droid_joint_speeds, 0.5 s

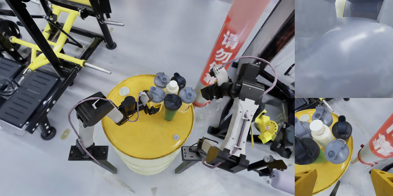R joints -21 63 85 -81 -33 -41, 234 -302 324, 59 36 -72, 51 -86 -1, 73. L joints -48 113 35 71 14 1, 284 -63 115, 47 -87 -11, -88 -47 0, 82. Camera -199 -17 986, 49 0 -87, 0 -100 0

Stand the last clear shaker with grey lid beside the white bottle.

[0.00, 0.00, 0.00, 0.00, 0.00, 0.00, 0.22, -0.01, 0.00, 0.00, 0.01, -0.02, -0.01, 0.00]
